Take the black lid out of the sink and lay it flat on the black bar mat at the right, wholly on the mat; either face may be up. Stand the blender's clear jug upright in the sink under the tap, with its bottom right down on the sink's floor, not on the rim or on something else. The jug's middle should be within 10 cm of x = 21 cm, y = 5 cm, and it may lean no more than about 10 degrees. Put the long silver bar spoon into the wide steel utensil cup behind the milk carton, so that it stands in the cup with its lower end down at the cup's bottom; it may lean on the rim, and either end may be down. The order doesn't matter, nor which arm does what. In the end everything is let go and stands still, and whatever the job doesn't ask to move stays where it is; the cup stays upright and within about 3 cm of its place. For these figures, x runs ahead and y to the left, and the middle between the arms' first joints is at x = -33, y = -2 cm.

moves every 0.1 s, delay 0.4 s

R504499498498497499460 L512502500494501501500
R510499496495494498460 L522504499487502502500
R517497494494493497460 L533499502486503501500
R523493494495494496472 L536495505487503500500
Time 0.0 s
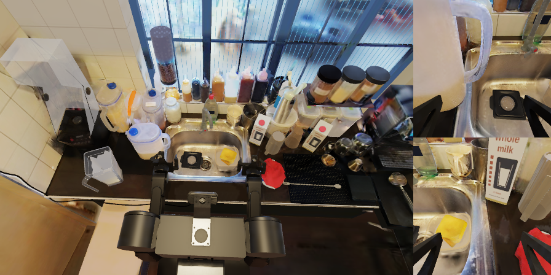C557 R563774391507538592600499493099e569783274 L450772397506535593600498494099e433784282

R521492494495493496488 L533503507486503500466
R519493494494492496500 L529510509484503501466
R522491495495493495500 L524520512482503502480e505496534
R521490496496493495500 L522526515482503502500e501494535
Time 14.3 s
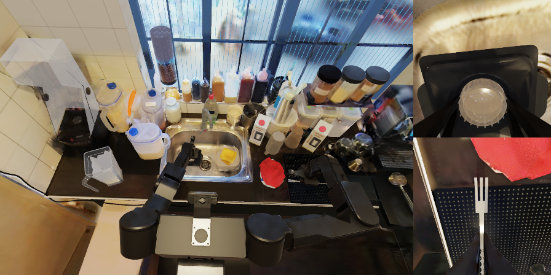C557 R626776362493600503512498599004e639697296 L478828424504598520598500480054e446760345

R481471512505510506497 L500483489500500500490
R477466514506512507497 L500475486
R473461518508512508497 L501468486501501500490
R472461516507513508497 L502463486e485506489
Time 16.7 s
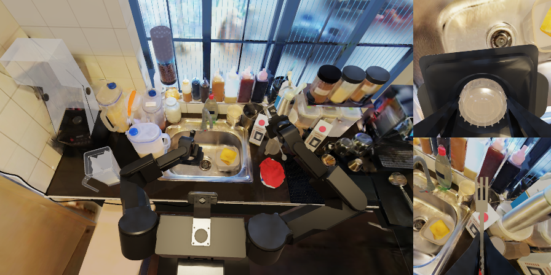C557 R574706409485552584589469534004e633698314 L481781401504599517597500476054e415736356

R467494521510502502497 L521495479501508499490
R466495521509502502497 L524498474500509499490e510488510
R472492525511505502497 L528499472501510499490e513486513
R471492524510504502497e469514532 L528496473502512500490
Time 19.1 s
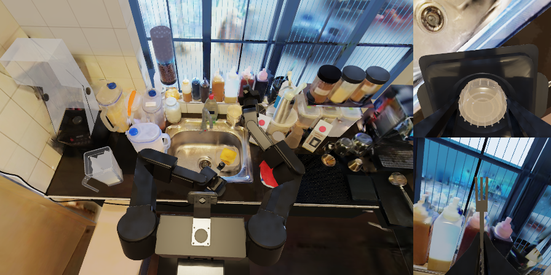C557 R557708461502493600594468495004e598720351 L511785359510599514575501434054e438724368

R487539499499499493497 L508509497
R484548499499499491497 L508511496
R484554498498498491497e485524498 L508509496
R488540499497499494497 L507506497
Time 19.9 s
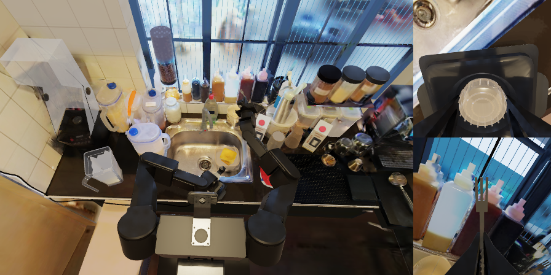C557 R555731461500491600587451496004e595729350 L511792357510599513575501434054e439729366

R489528498498499497497 L508503498
R490523498499499497497 L507503498
R489524498498499497497 L508503497
R489525497498499497497 L508503497
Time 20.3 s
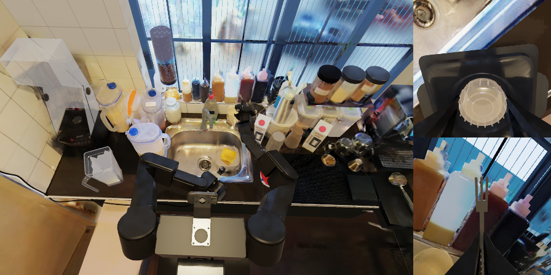C557 R554736462498489599584447495004e593731349 L511793356510599512575501434054e439729366

R489524498498499497497 L506502497
R490523498498500498497 L505502499
R490523498498500498497 L505502499
R491523497498499497497 L504501498
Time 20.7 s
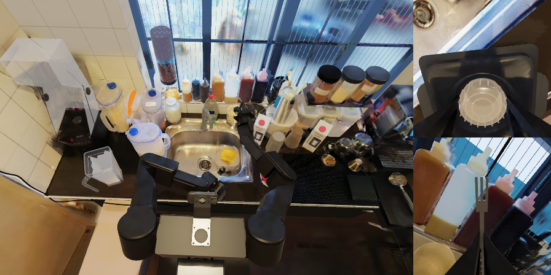C557 R554739462497488599583444496004e592732350 L512793356511599513575500434054e439730366

R492520497 L503501499
R493517498
R494516498
R494515498
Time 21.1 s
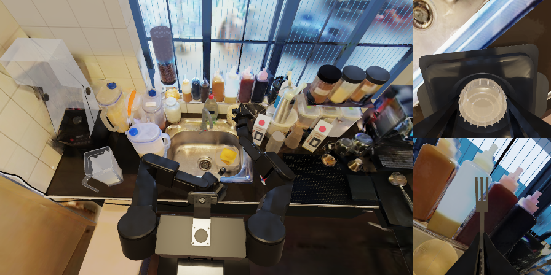C557 R553742462497488599581442496004e591733350 L513794356511599513575500433054e440731366

R494515498
R493515498
R494512498
R495506499
R497500500
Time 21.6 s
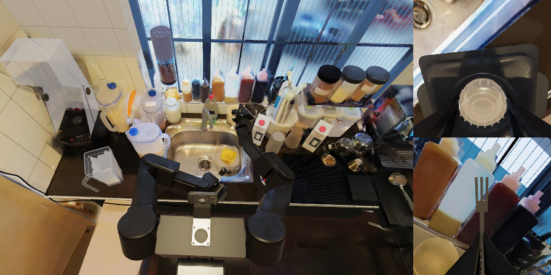C557 R552744461497489599581441496004e590734350 L513794356511599513574500433054e440731366

hold
hold
hold
R499500500500500501540 L500500500500500500515
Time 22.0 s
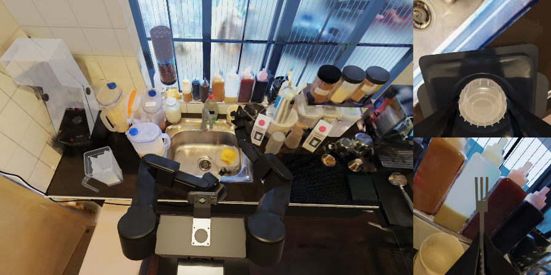C557 R551746461497490599581441497004e590735350 L513794356511599513574500433054e440731366

R499500500500500501540 L500499501500500500515
R500500500500500500537 L500499501500500500514
R501500500500500500517
R502500500500501500505 L498484500
L497469501
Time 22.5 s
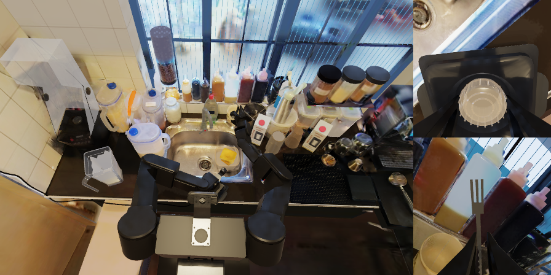C557 R551746461496490599581441497039e589735350 L513794356511599513574500433065e440731366

L498467502501500499500
R500500496 L492468506503498497500
R501500492 L481472505503496497500
R501500491 L479475506502496498500
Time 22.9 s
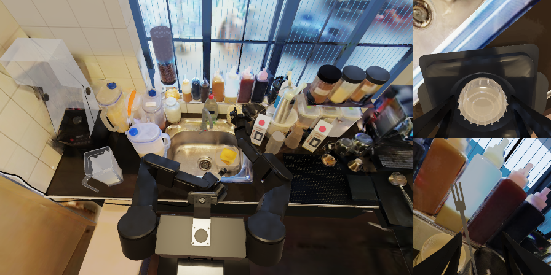C557 R551746461497490599581441497049e589735350 L512791356509599512575501434067e440729366

R499498482 L471474514503493498500
R505497475 L470475515504492497500
R506498470 L466474514505492497500
R503499467 L465474515505492498500e465477495
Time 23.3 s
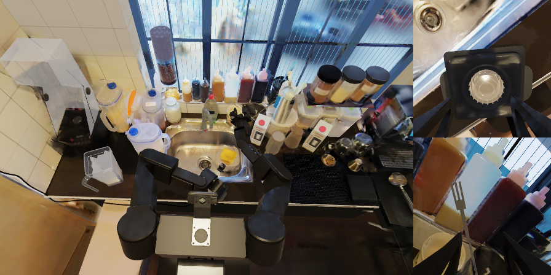C557 R549746460497490599581441497049e590735348 L509781358512598516578501437067e437723368

R500497463499498500500 L466474513505493498500
R498497462498498500500 L466475513505493497500
R497500460494498499516 L467477511504493497500
R494503460490497499516 L468478510504494498500
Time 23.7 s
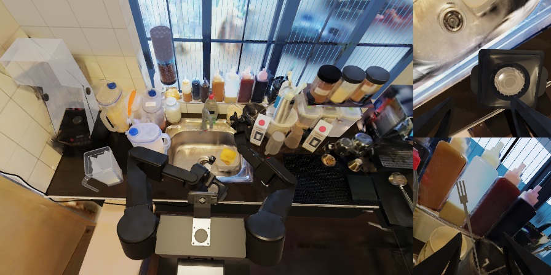C557 R550746450499490600581441495049e596737344 L499773364514596523584501446067e426717367

R494501465492497499509e519500483 L474480509504495498500
R493503467489497498500e516499486 L472480509505495498500
R493509467484498499500 L468479509505494498500
R494503467484498499500 L464476510505494498500
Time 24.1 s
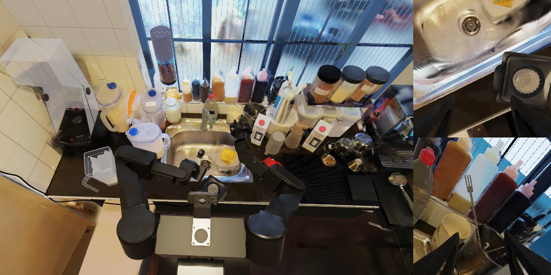C557 R549747437498500600581441502064e603738338 L488766369514595529589501454067e414712365

R493504468484499499500 L465477509505495498500
R489505468484498499500 L465478507505495498500
R488505469483497499500 L465479506505495499500
R491502470484497498500 L466479506505495499500
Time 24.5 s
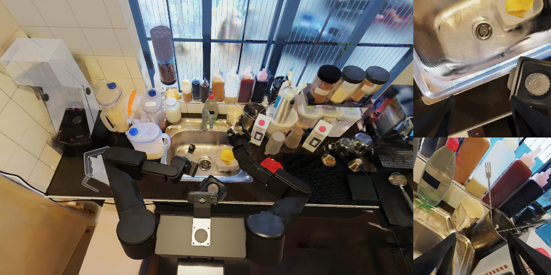C557 R546752425498522597579441515064e607737334 L478760374514593535592501460067e403708360

R492498472485498498500 L467480505505495498500
R490500470485498498500 L467480504504495498500
R488501469485498498500 L466481503504495499500
R485502468484497499500 L467482503504496499500
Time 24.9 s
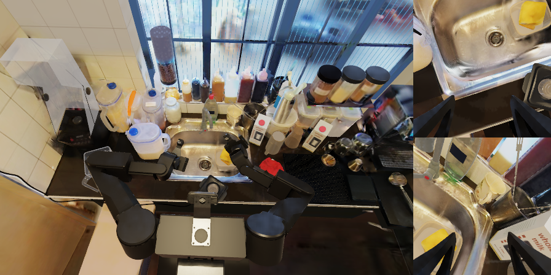C557 R541759412497548588579447532064e609736334 L467753378514590542594502466067e391704351

R483502467484497499500e494499507 L467482503504496499500
R485496480492497500500 L476487502503496499500
R480497480492497501500 L477488501502496499500
R483503472487498500500 L474487502502496499500
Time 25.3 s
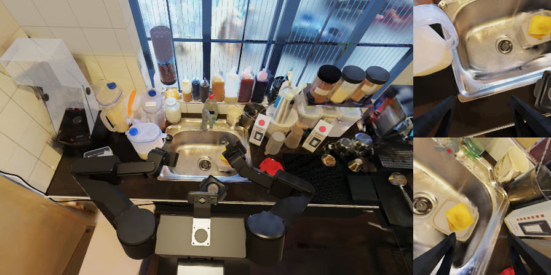C557 R538764400499570572578455545064e609734335 L456747381513587547595501470067e381701342

R482499478491497501500 L472488502502495500500
R482499477491497500500e491486516 L469488502502494499500e484498471
R484503472487498499500e490475523 L467486503503494499500e483498467
R484498478492496498500 L464489502502492499500
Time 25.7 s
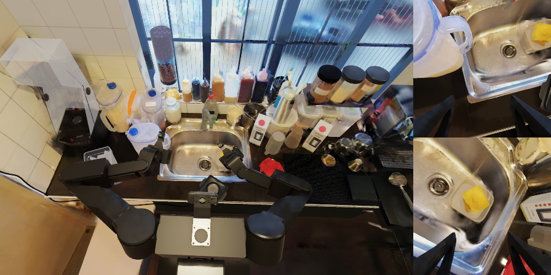C557 R533767390499582558577463552064e606734337 L448742383514585552596501473067e374699334

R484497480493496499500 L463490500501492499478
R486502476490497500500 L463489500500492499478
R486500477491497499500 L454488499500490500488
R486500478491497499500e483477520 L454489498500489500500
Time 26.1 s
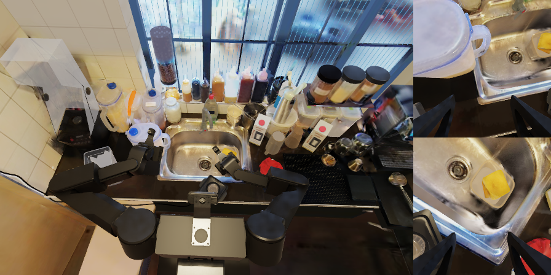C557 R527769381499589545576472558064e602730343 L438738385511582555598501479067e368697324

R486500480492496498500e483480518 L455491495498487499500
R488500482493497499500 L457493493497488499500
R489503480492498499500 L457495491496487500500
R490506479491498499500e486492510 L455498487494485499500
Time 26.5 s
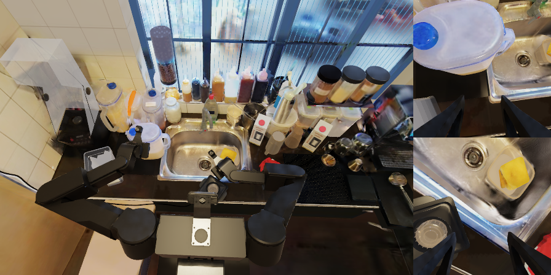C557 R523773372499596529576482562064e598725349 L425734386507582557599500488044e364694314

R491505482493497499500 L462498488494487499500
R491505487495498499500 L462498487494487500500
R492509486494499500500e488495508 L465499487494487499500
R492512485493498499500e487493509 L467499487495487499500
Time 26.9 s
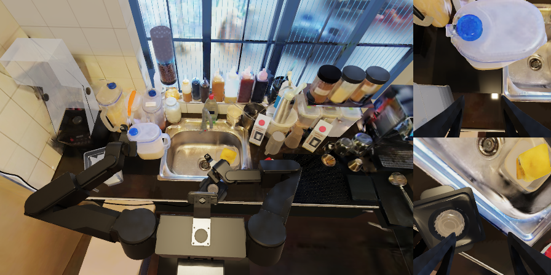C557 R518776364500599516575490565064e592722354 L409733384499586551600498505044e361690304

R498505493497498498500 L478498491497492500500
R497502499498500499500 L482498492497494500500
R498505498e492489507 L482497491497493499500
R497507497497500499500e490487508 L480496491498493500500
